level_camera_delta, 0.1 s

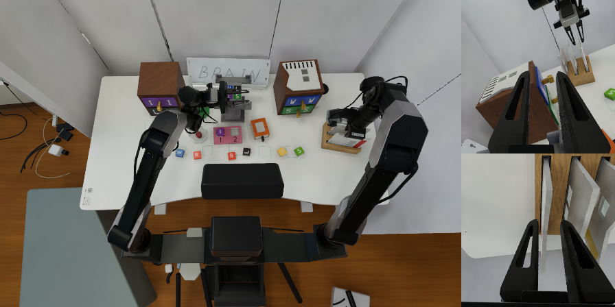R 414 830 357, 0 100 0, 19 0 98, 24. L 46 741 447, 98 -21 -6, 4 43 -90, 28. Camera 983, 0 95 32, 100 0 0

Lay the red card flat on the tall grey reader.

R499503499500500501499 L500500500500500500501
